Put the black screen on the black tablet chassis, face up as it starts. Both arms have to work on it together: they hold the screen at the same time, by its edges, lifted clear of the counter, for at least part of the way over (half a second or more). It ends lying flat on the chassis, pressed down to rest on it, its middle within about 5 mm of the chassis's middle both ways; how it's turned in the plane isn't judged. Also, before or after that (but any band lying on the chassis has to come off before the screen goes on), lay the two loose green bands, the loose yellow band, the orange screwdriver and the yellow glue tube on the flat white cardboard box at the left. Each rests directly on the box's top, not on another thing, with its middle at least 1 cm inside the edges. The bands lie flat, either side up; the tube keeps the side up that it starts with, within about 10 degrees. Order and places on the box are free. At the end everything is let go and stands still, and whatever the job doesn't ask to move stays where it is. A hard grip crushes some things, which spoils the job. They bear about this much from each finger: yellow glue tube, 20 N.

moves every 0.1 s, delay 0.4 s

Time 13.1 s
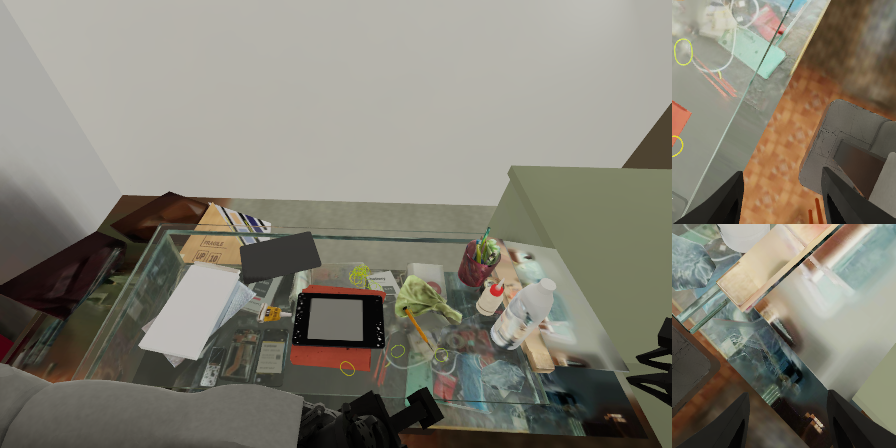C547 R636656306467583545573493568048e650607173 L522657282538588528541510410048e393605269 E500547

B520500500
B520500500
B521500500
B521500500
B521500500
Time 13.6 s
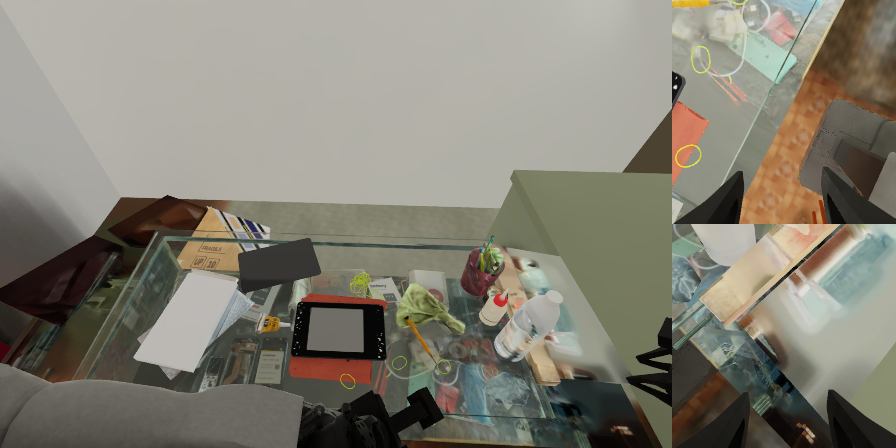C547 R637652302467583545573493568048e651603170 L522653279538588527541510409048e393601266 E500547

B520500500
B520500500
B520500500
B520500500
B520500500
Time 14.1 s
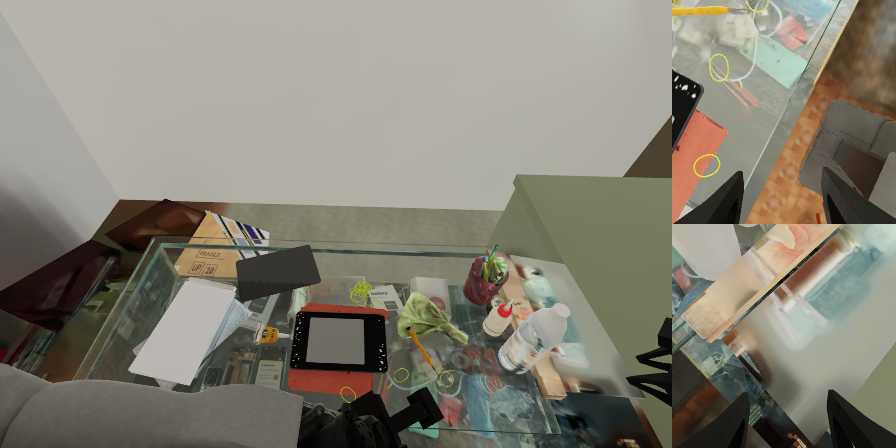C546 R639656306466583545573493568048e654607173 L525657281538588528542510410048e396605267 E500547

B520500500
B520500500
B521500500
B521500500
B521500500
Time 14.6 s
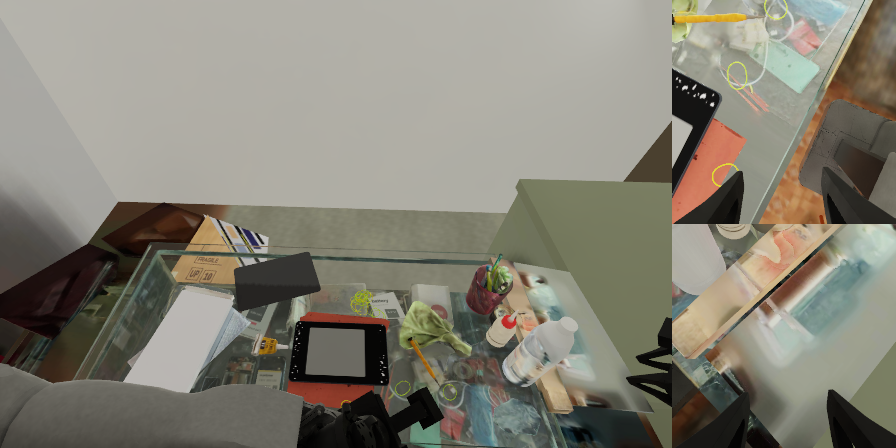C547 R636655307467583545573493568048e650605174 L522655283538588528541510410048e393603270 E500547

B521500500
B520500500
B520500500
B520500500
B520500500
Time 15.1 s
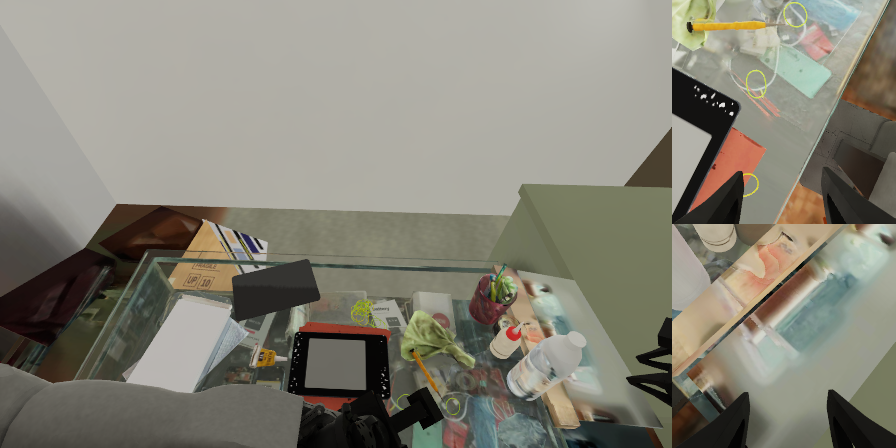C547 R636656304467583545573493568048e650607171 L522657280538588528541510409048e393605268 E500547

B520500500
B520500500
B520500500
B521500500
B521500500
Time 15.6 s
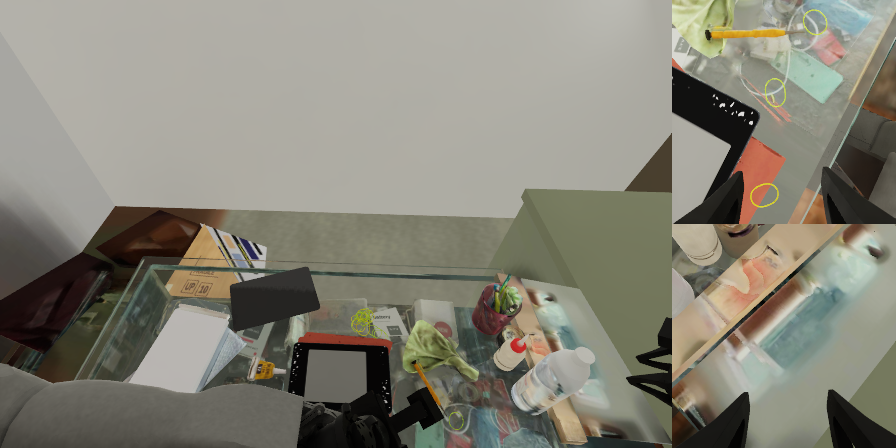C546 R631657310466583545572493569048e647607178 L517657285538588528542510410048e388605271 E500547

B521500500
B521500500
B520500500
B520500500
B520500500
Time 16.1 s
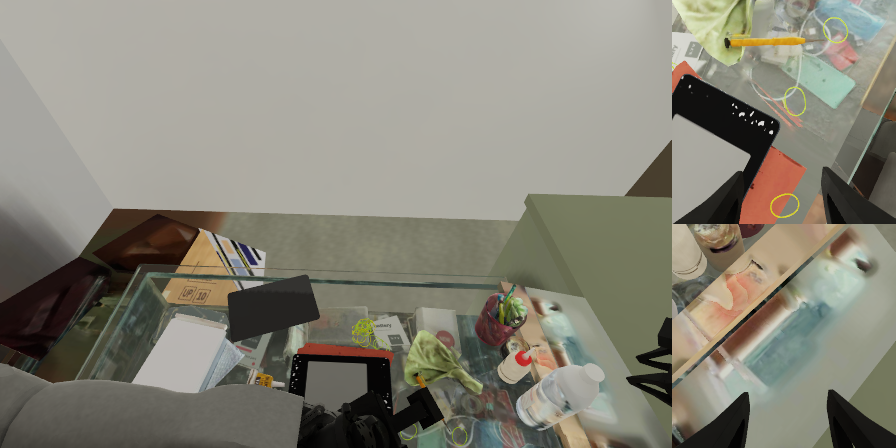C546 R635656308467583545573493568048e649607175 L520656283538588528542510410048e392605270 E500547

B520500500
B520500500
B520500500
B515500500
B510500500
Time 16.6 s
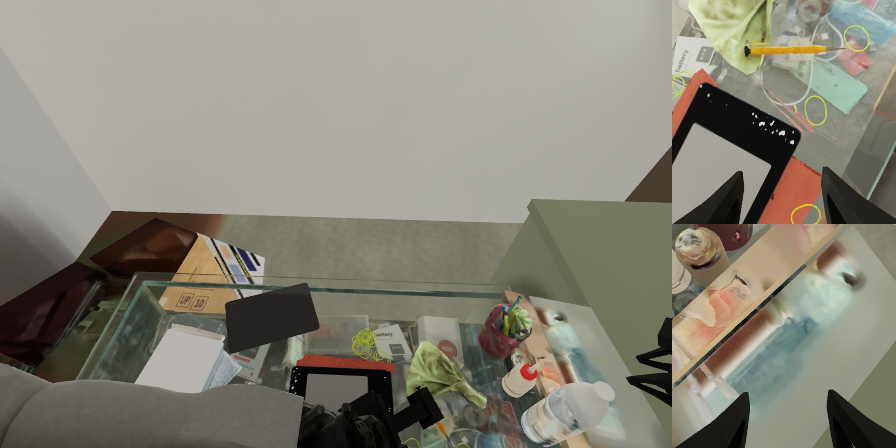C547 R637656307467583545573493568048e652606174 L523656282538588528542510410048e394605269 E500547

B506500500
hold
hold
hold
hold
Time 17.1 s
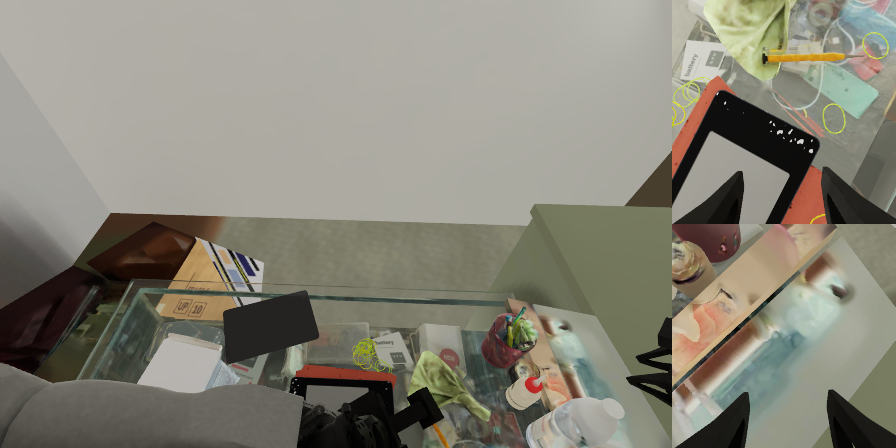C546 R633655305467583545574493567048e646606173 L518656282538588527541510409048e389604271 E500547

E500611
E500611
E500565
E500512
hold
hold
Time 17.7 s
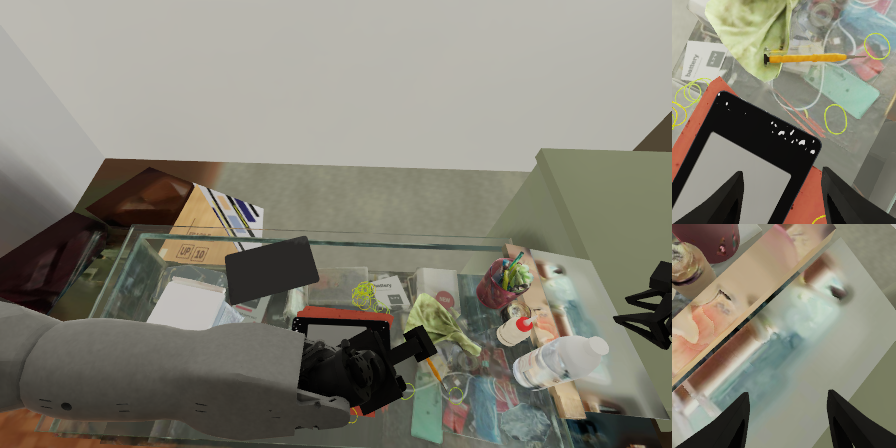C555 R636653307467583545573493568048e650603175 L521653284538588528541510409048e392602271 E500557

L503502500501508501500
L506506499501516502500
L505507503502518503500
L505505508504517503500
L506505507504518502500
L507505504503519502500
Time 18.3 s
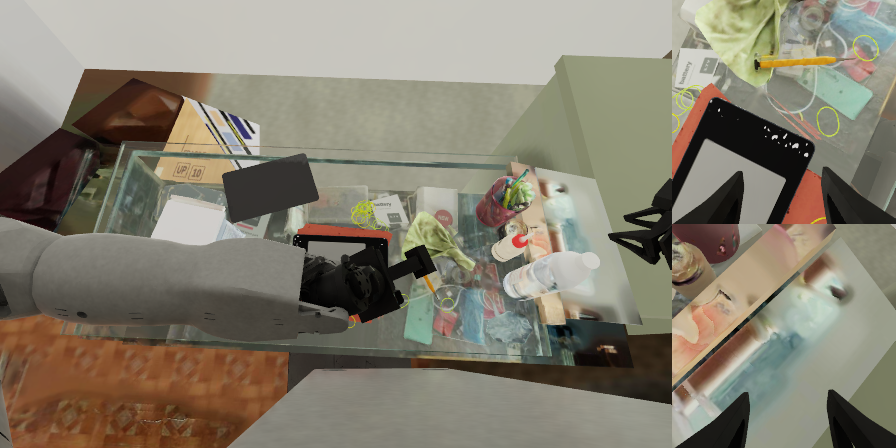C569 R637649306466583545572493569048e653600173 L525651278541588524535509407048e395597268 E500569

L508504507503518503500e511482521
L508503507503518503500e512489516
L508507502501517503500
L506510497499517505500
L508506500499517505500e517500513
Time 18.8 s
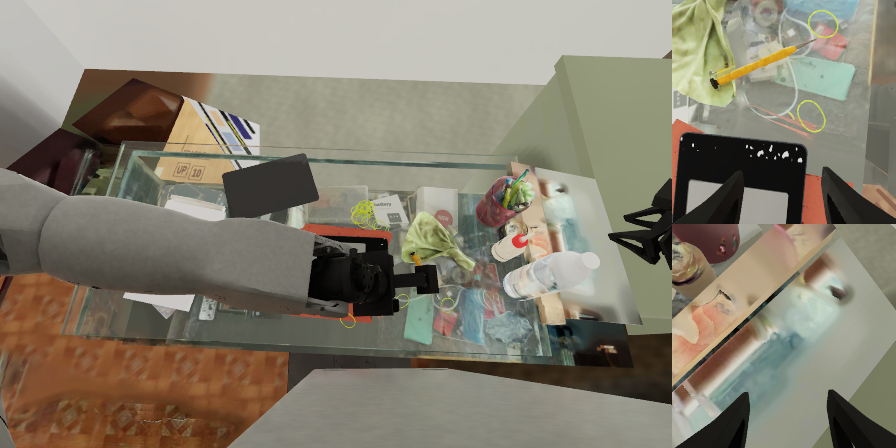C569 R637649306466583545572493569048e653600173 L527656278543590512502512401048e398587279 E500569

L509506499500518505500e518502511
L509505497499517504500
L509505494499518504500
L508503495500519504500e519500511
L508502500501518503500e517502509
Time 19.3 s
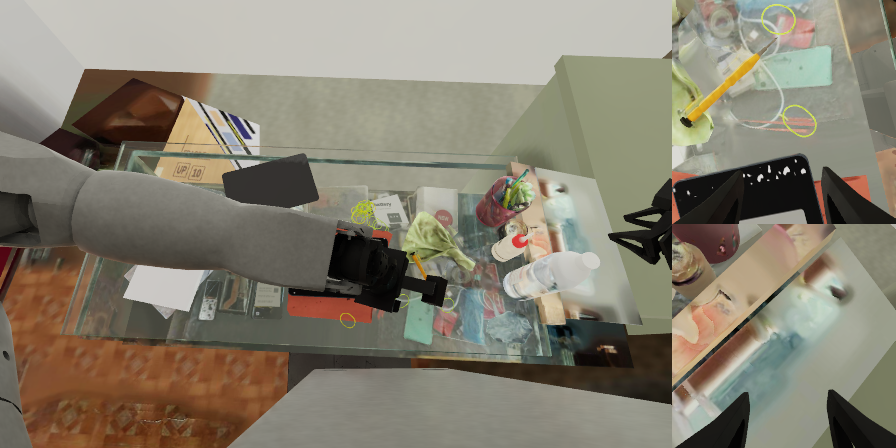C569 R637649306466583545572493569048e653600173 L531660277538593498469510406048e405584287 E500569

L508501498500517503500
L507501497500518503500
L507501498500519503500e519500509
L507502499501518502500e518504506
L506506500501511501500
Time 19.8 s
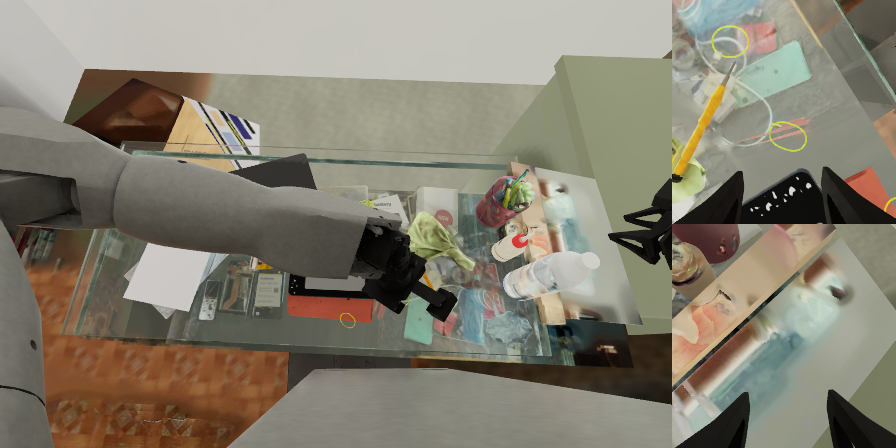C569 R637649306466583545572493569048e653600173 L534662275529595485440505421048e414584292 E500569

L503508497500506501500
L500509497499504501500e501519490
L500508498499503501500e498525486
L502509496499502500500
L498510496499502502500
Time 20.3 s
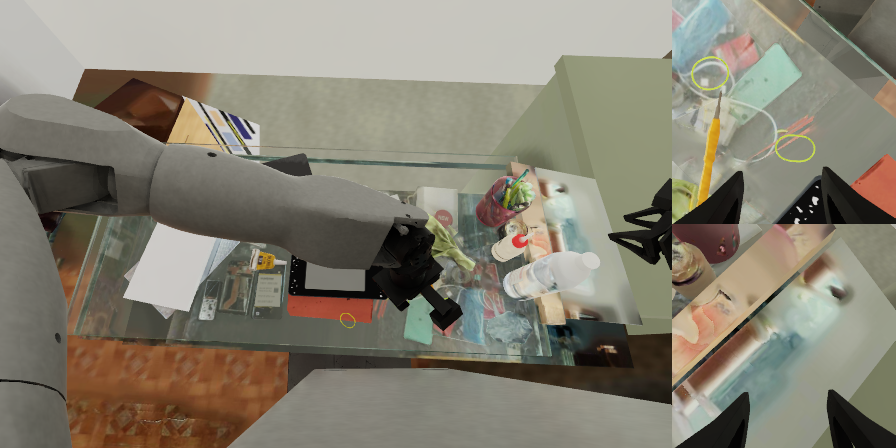C569 R637649306466583545572493569048e653600173 L538664274520596479420504440048e422585296 E500569

L499508499e500518488
L501503502e498517488
L502502498
L496504493
L498500499
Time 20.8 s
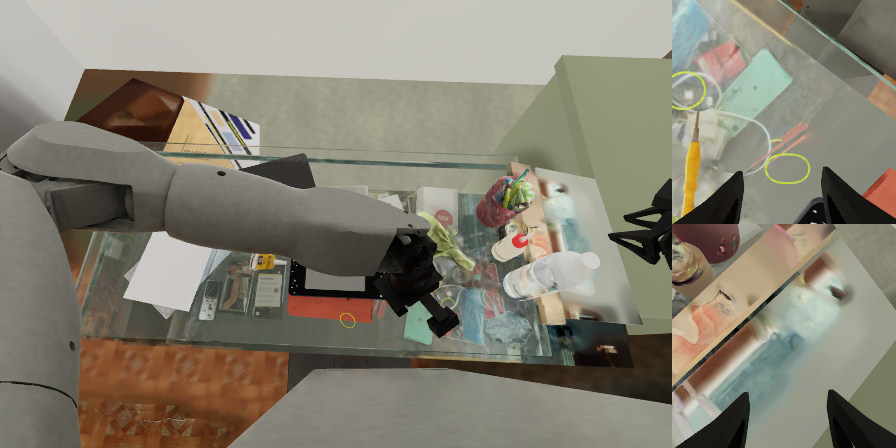C569 R637649306466583545572493569048e653600173 L538668272517596477417501445048e423592293 E500569

hold
hold
L498502499
L497505498
L497505499e494517484
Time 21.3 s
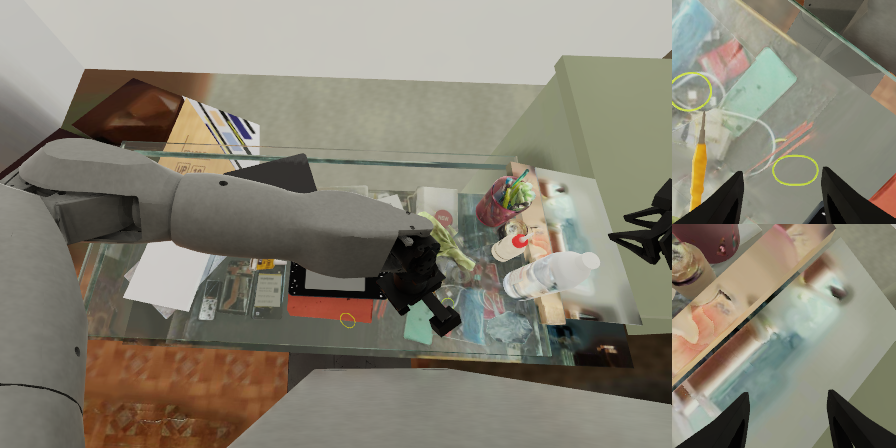C569 R637649306466583545572493569048e653600173 L539669273517596477416502445048e423597290 E500569

L497506498e493523479
L496509495
L496508495
L497506497e496517483
L500504501e497521480
L501506498
L497509492
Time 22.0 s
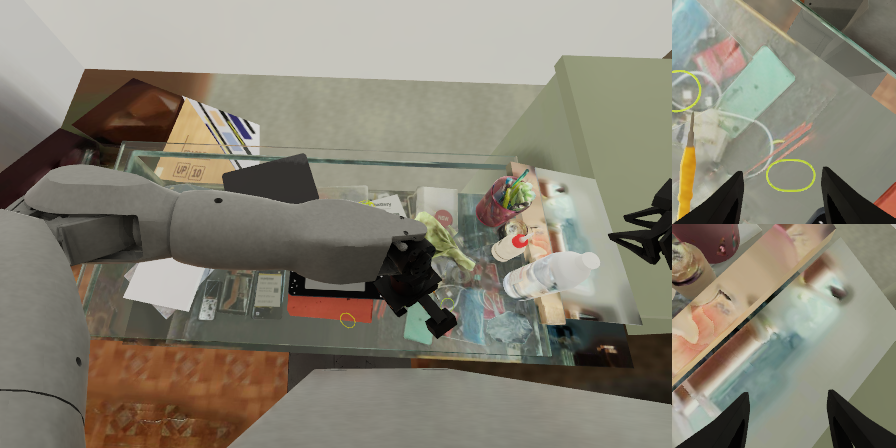C569 R637649306466583545572493569048e653600173 L538671271517596477416502445048e421603285 E500569

L500500500
L500500500
hold
hold
hold
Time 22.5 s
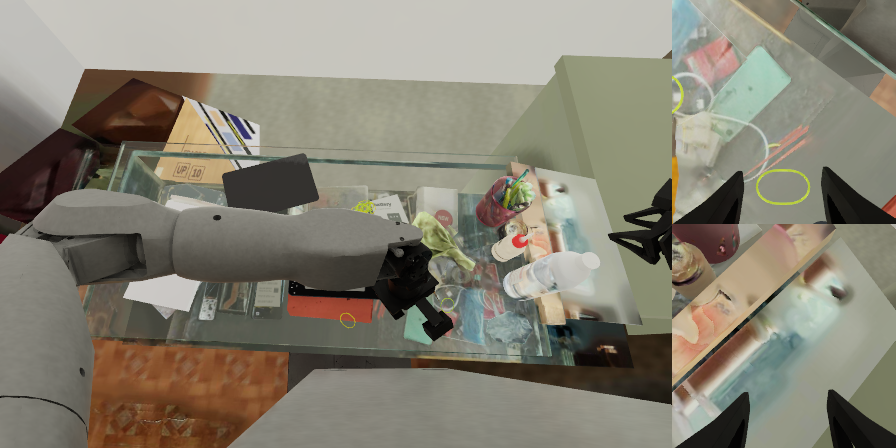C569 R637649306466583545572493569048e653600173 L537674271517596476416501445048e421609280 E500569

L500499501500500500495
L500498501500501500495
L500498500500501500495e499506493
L501498500500500499495e499506492
L501500499500500499495
L497501496499501501495
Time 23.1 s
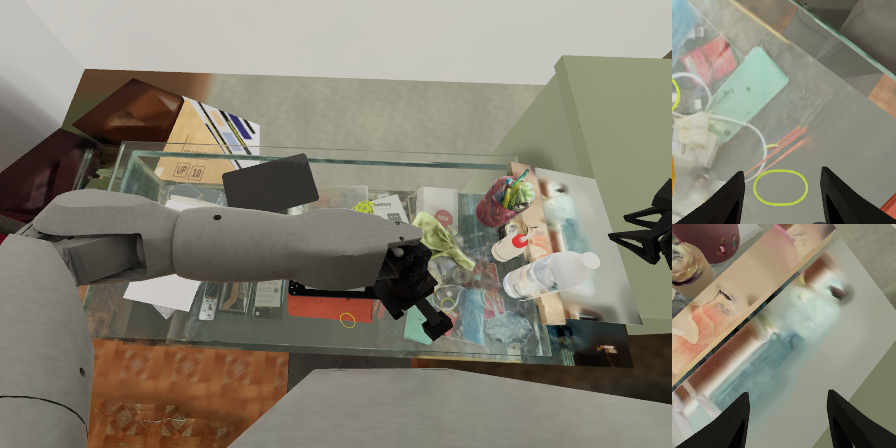C569 R637649306466583545572493569048e653600173 L537674271517596476416501445045e421609279 E500569

L499498500500500500495
L501498502501500500495
L501498502501500500495
L500499500500500500495
L500493500
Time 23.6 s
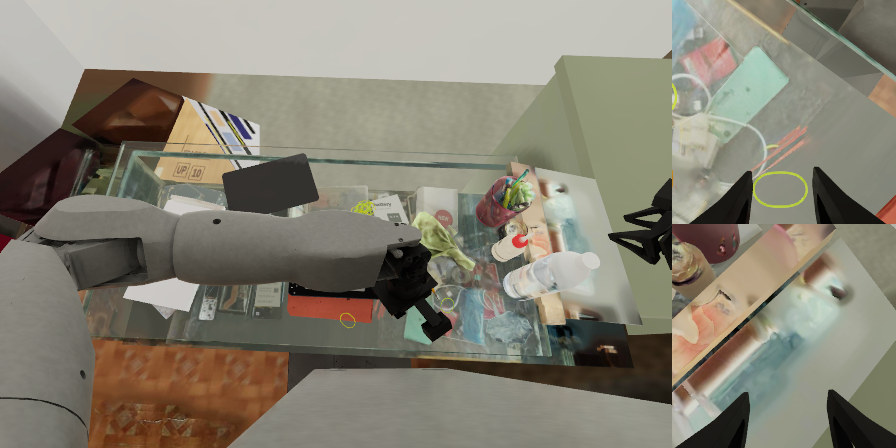C569 R637649306466583545572493569048e653600173 L537674271517596476416501446036e420610278 E500569

L501488500
L501476501e499502497
L500468501e498500498
L501478501
L499495496
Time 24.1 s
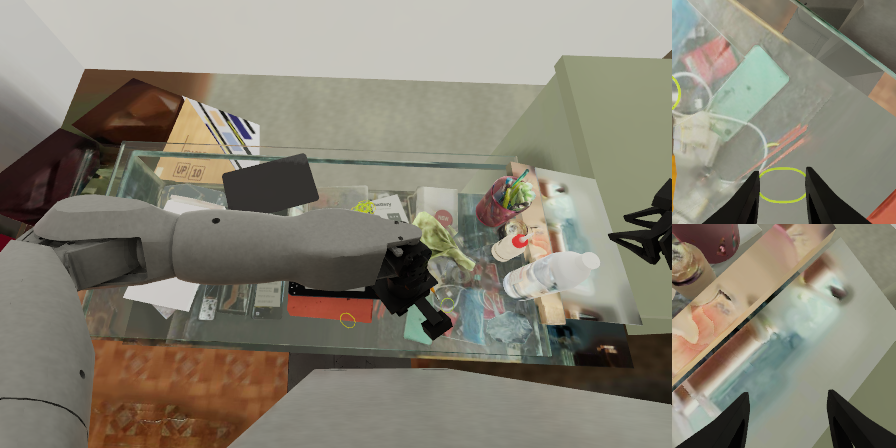C569 R637649306466583545572493569048e653600173 L537673271517596476416501446028e420610278 E500569

L498501498
hold
hold
hold
hold
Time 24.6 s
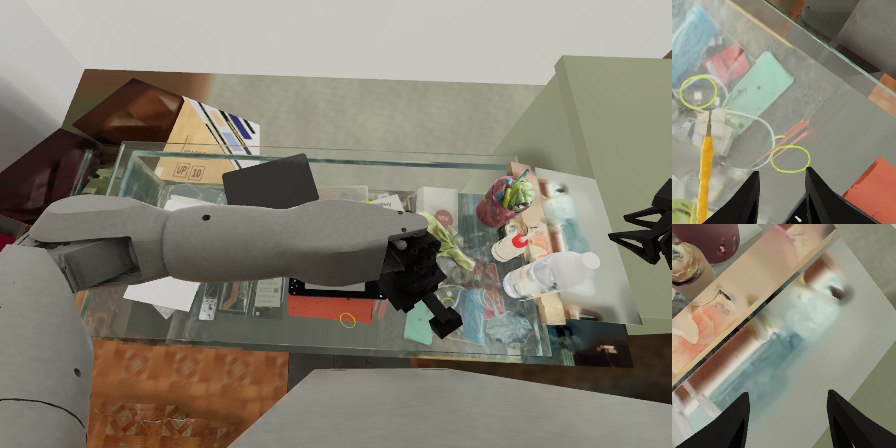C569 R637649306466583545572493569048e653600173 L538663272518596477416503446028e420610278 E500569

hold
L500502500500500500522
L500505500500499500521
L500507500500499500512
L500508500
L501507501e500509490
L501506501e500510489
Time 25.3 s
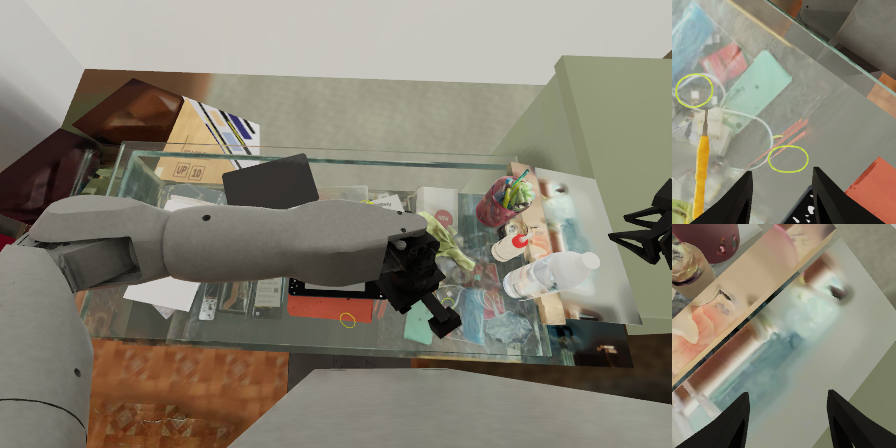C569 R637649306466583545572493569048e653600173 L537664272517596477416502446042e420610278 E500569

L501504499
hold
L501498501
L501498501
L501498501
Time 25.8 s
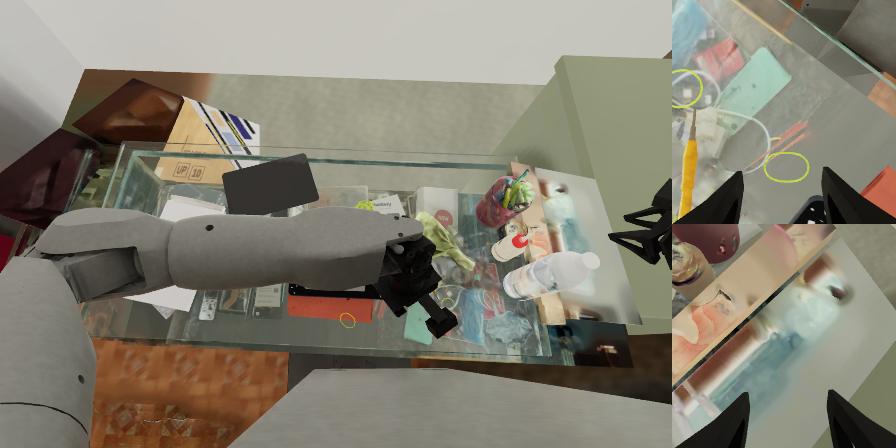C569 R637649306466583545572493569048e653600173 L537668271517596477417502445048e420613275 E500569

L501498501
L501498501
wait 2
L500502501500499500496
L500505502
L500504502
L500505501
L500506500
L500506500
L500505499e500506492
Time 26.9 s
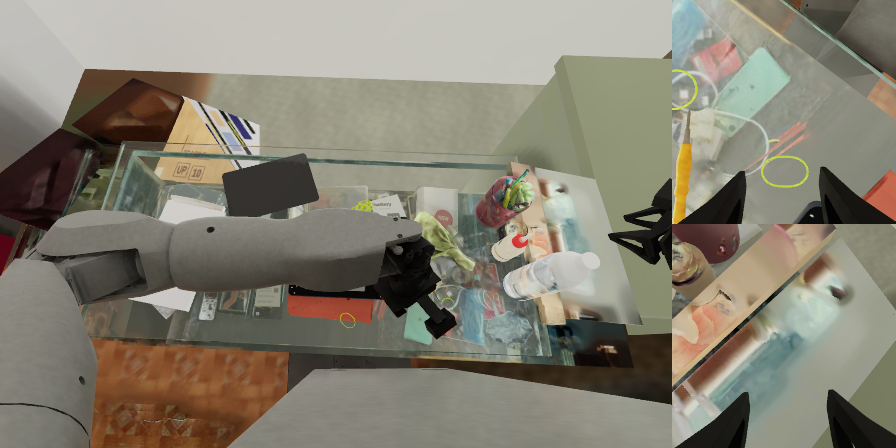C569 R637649306466583545572493569048e653600173 L537670272517596477417501445045e420614274 E500569

L500505499e500507492
L500506497
L499505498
L500505499
L500505499
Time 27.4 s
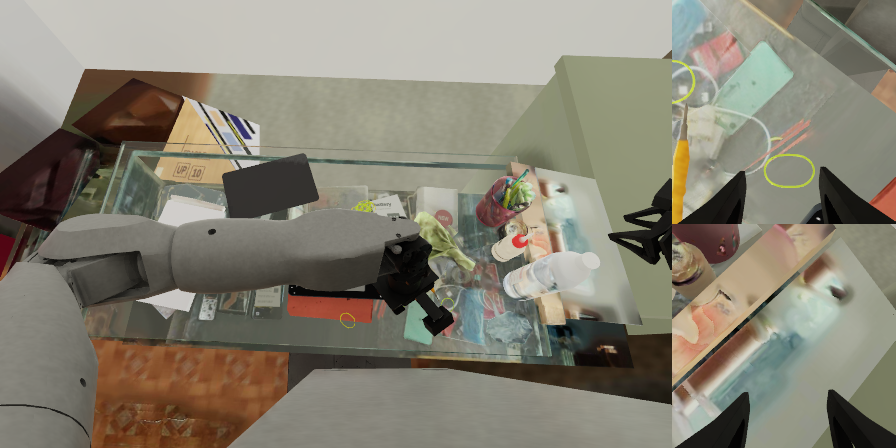C569 R637649306466583545572493569048e653600173 L537672273518596477417502444045e420615273 E500569

L500506499
L500506499
L500506498
L500506498
L500500500
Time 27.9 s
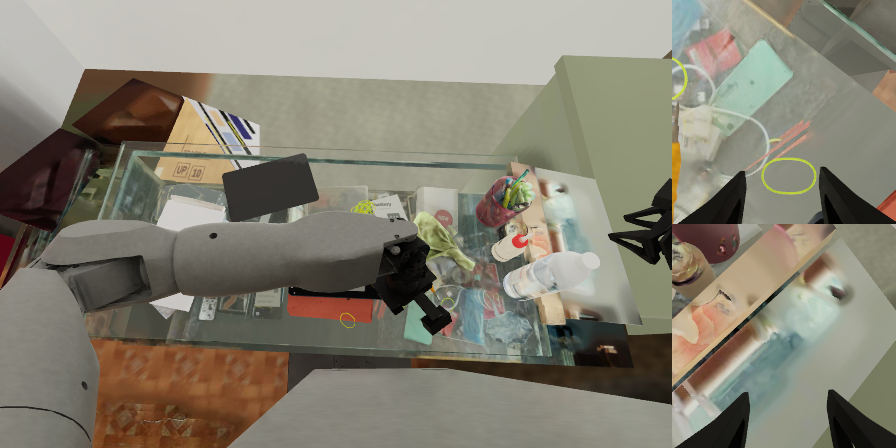C569 R637649306466583545572493569048e653600173 L537674273517596477417502444045e420616271 E500569

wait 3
L500500500500500500495
L499500500500500500495
L500500500500500500495
L500500500500500500495
L500500499500500500495
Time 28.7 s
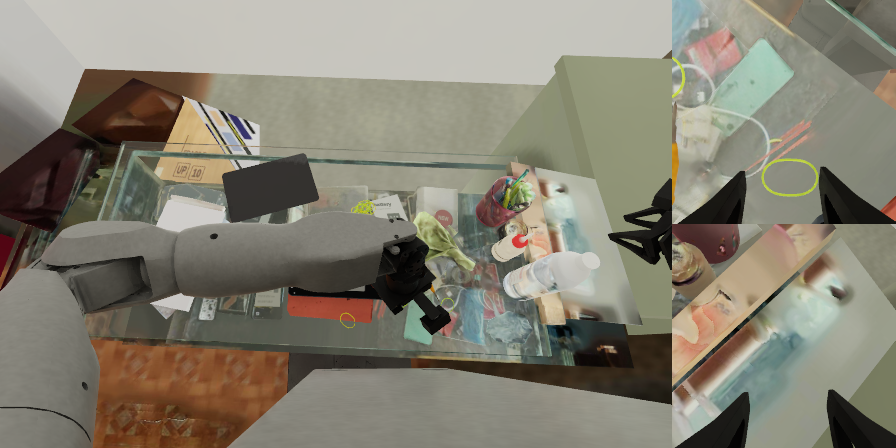C569 R637649306466583545572493569048e653600173 L537675273517596477417502444044e420616271 E500569

L500499499500500500495
L500500499500500501495
L500500499500500500495
L499494500500500500495
L499489499499500500495
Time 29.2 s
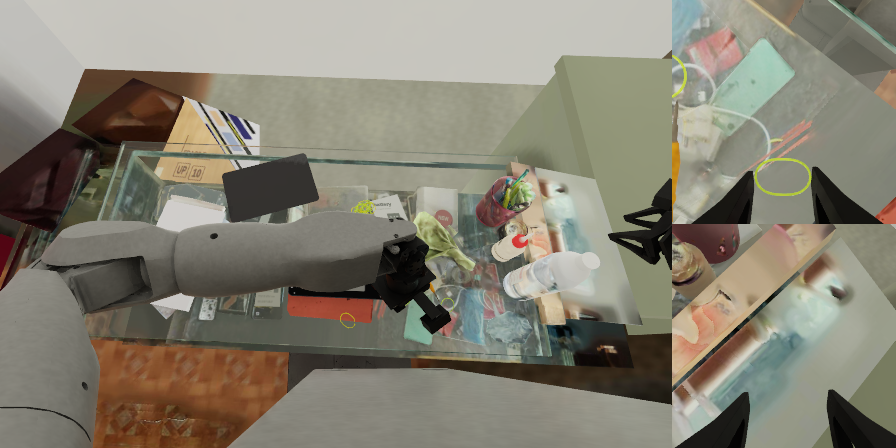C569 R637649306466583545572493569048e653600173 L537675274518596477417502444035e420616271 E500569

L500475499499500500508
L502465500
L503472504
L503486506
L501496502
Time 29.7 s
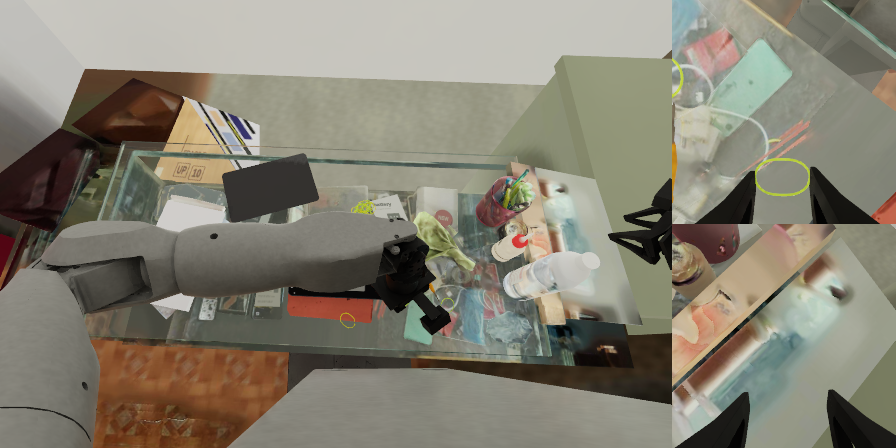C569 R637649306466583545572493569048e653600173 L537674272517596476417500444033e420616271 E500569

L500498499
L500497499
L501497499
L501497500
L500498500
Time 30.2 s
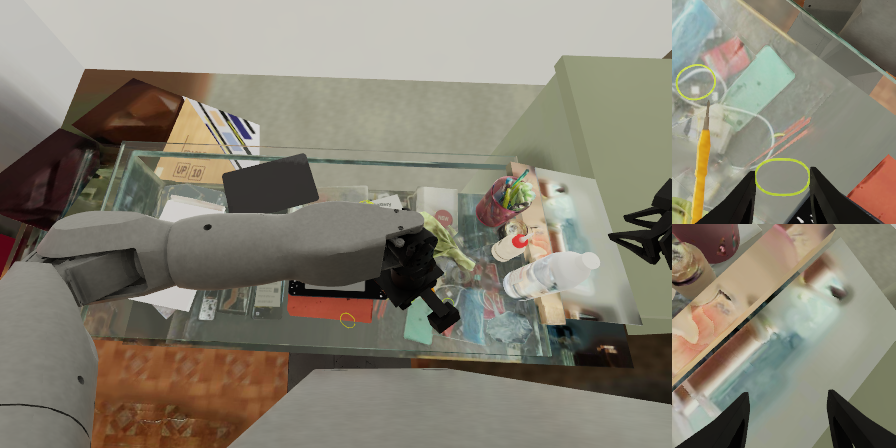C569 R637649306466583545572493569048e653600173 L538665273518596477417502445033e419613274 E500569

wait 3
L486493502
L473487503500499500500
L464485504
L462491507501498501500
L462495506
L461498504501499500500
L475499504
L475499504500498500500
L471498503
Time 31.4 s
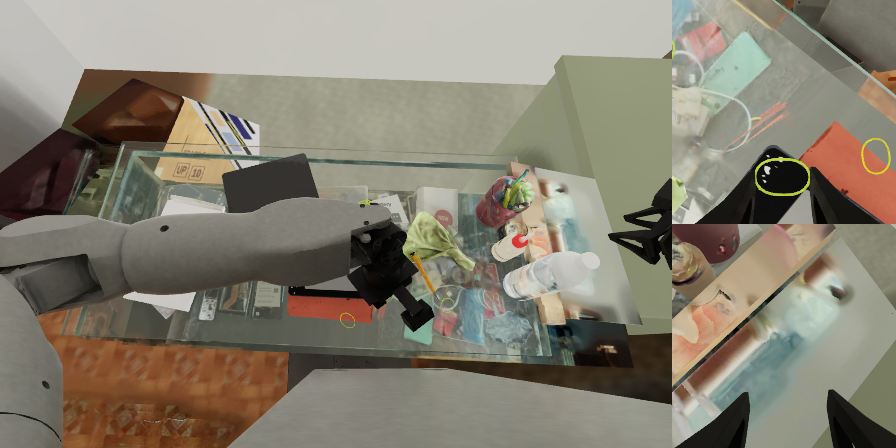C569 R637649306466583545572493569048e653600173 L524662273517596476418501443033e408609270 E500569

L464498503
L472500503501498501500
L474500503
L471499502500499499500
L464498502
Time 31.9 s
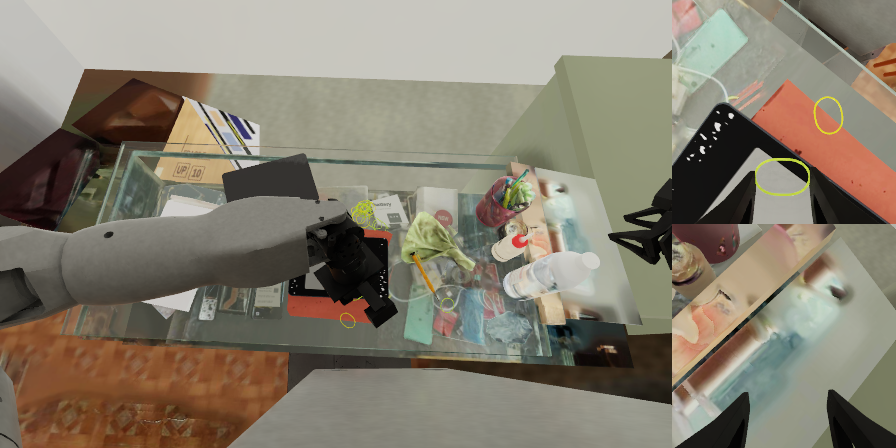C569 R637649305466583545572493569048e653600173 L510661275518596477418502442033e395603263 E500569

L472500503
L473501503501498501500
L471499502
L464498501500499500500
L472499502
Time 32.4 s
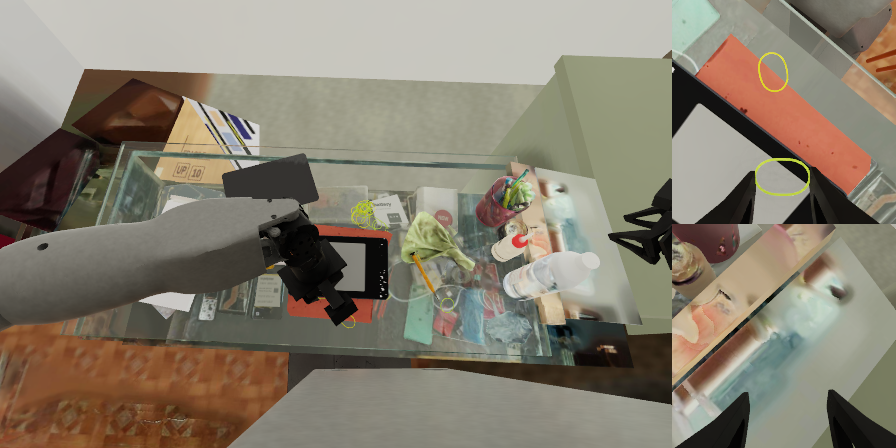C569 R637649306466583545572493569048e653600173 L494661276518596477420501440033e383595254 E500569

L474500503501498500500
L471499502
L463499501500498500500
L472499502
L474499502
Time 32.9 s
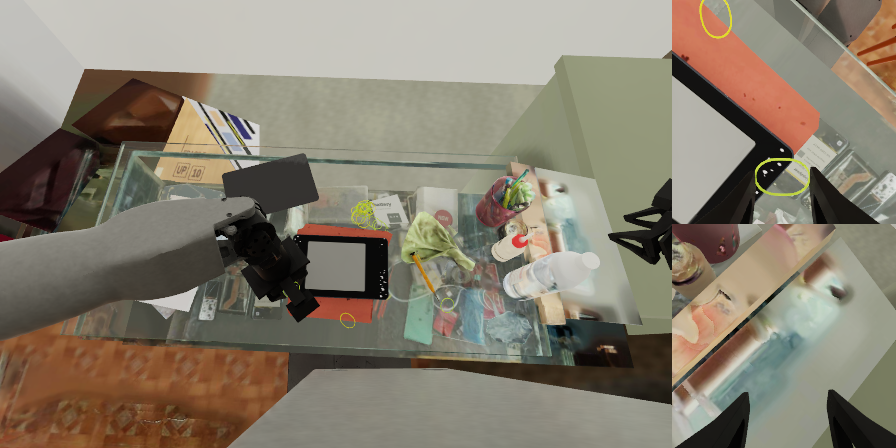C569 R637649306466583545572493569048e653600173 L480661277518596478421501438033e373586245 E500569

L471499502e488485478
L463499503500498500500e486480474
L473502499
L473503497
L470500500500500500500
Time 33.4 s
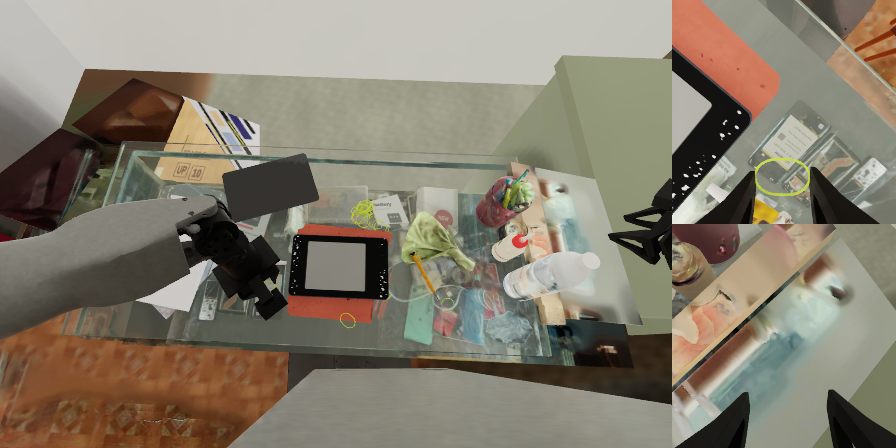C569 R637649305466583545572493569048e653600173 L468661277520596479422502438033e367578236 E500569

L463499501501499500500
L472499501
L473500504500498501500
L471500506
L465499507500498500500
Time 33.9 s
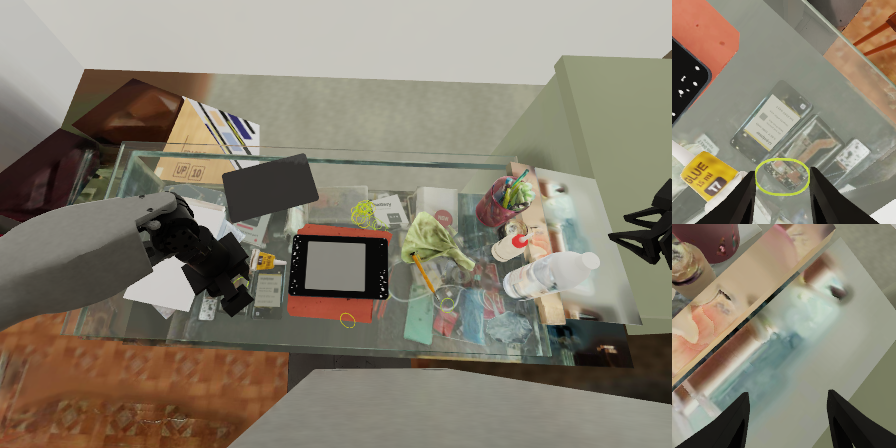C569 R637649305466583545572493569048e653600173 L454660278520596480423503436033e363571227 E500569

L473499505
L473498508
L470498510500499500500
L466498513
L476499510
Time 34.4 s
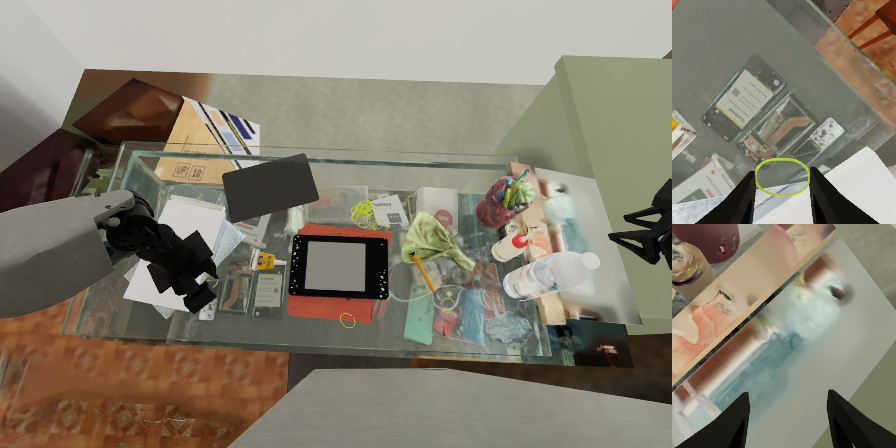C569 R637649305466583545572493569048e653600173 L438661279520596480425501434033e360563220 E500569

L475498511501498500500
L473498513
L468498516500498500500
L477498512
L482503510
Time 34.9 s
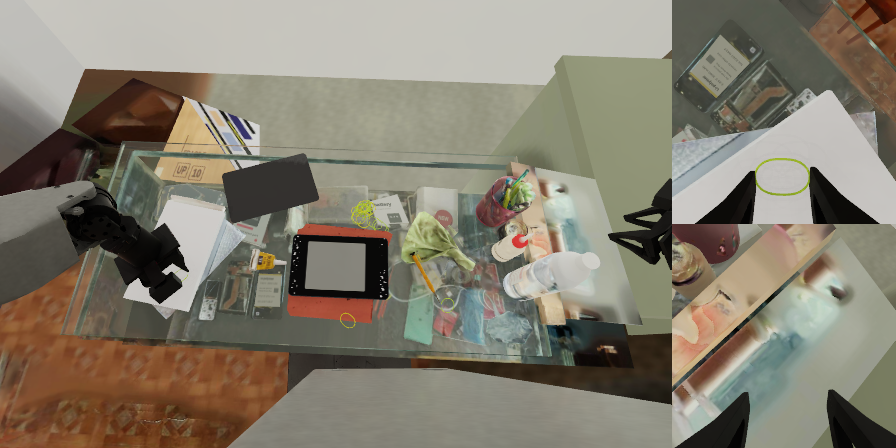C569 R637649305466583545572493569048e653600173 L425661282519596479426500433033e358558217 E500569

L484508508
L483509508
L486508507
L491506505
L493505504
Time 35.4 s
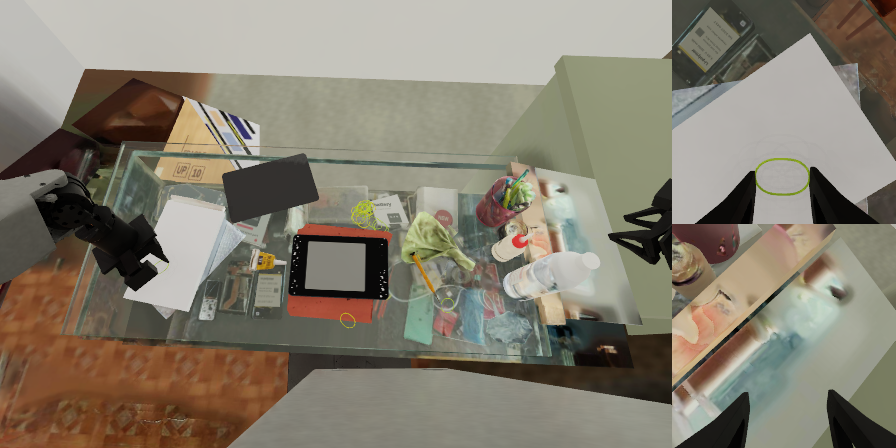C569 R637649305466583545572493569048e653600173 L414662287521596479427501431033e358556215 E500569

L496503502
L499504500
L501506499
L501508499
L501509499
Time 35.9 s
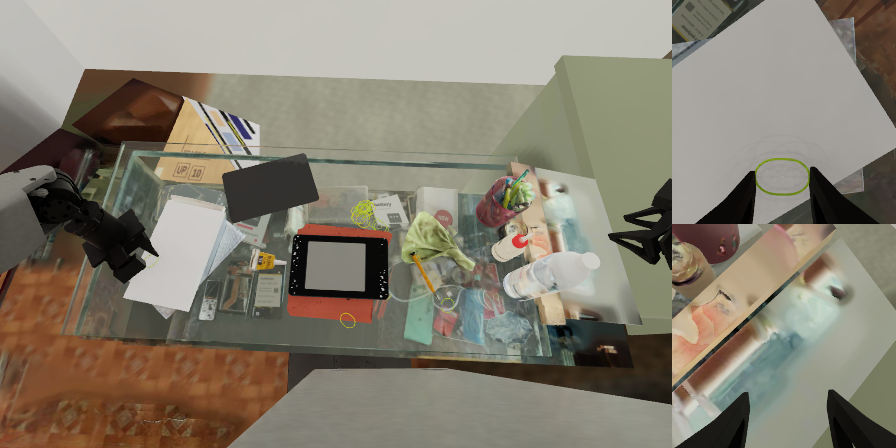C569 R637649305466583545572493569048e653600173 L407665291521596480428501431033e358557216 E500569

L501507500
L501504500
hold
hold
hold
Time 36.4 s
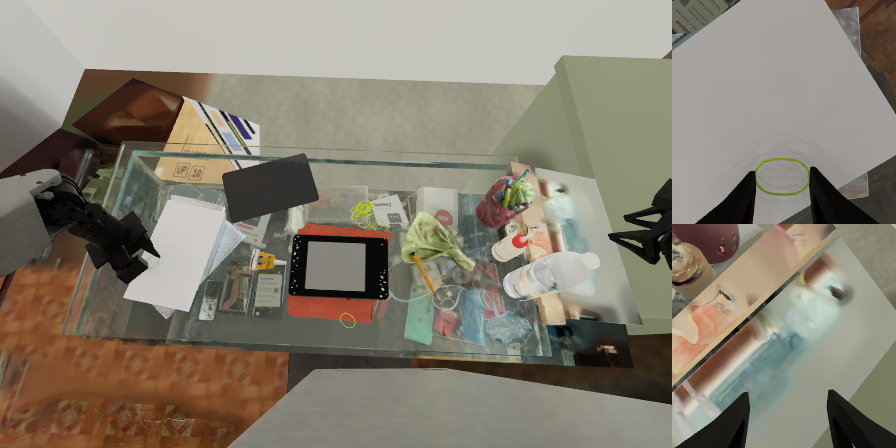C569 R637649305466583545572493569048e653600173 L407668291520596480428501431033e358558217 E500569

L501500499500500499514
L500500499500499499511
L500500499500499500506
hold
hold
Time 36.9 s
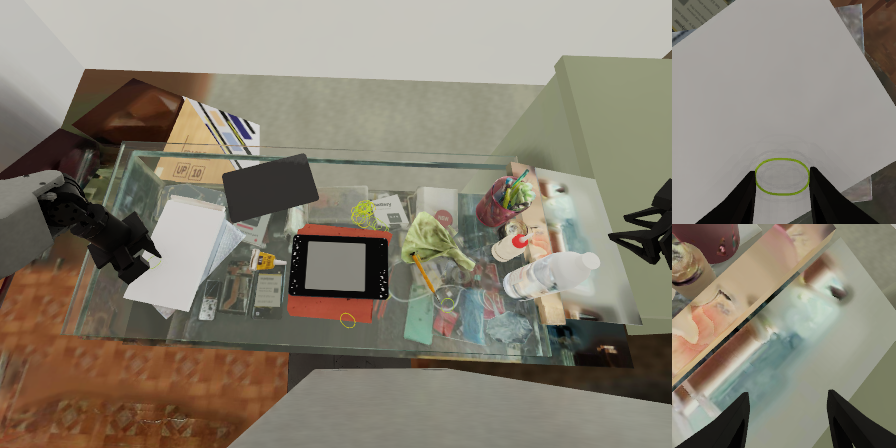C569 R637649305466583545572493569048e653600173 L407669291521596481428502431035e359559217 E500569

hold
L500494500
L500489500
L519479498499500499500
L539471494498499498500
L546475498
L541484501500500498500
L538491499
